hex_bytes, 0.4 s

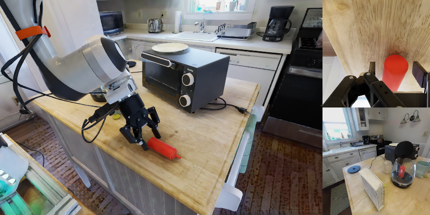R -47 376 369, 43 85 -32, 59 1 80, 60. Camera 399, -2 55 83, 100 4 0

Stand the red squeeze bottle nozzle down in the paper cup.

7FA802800800800800502
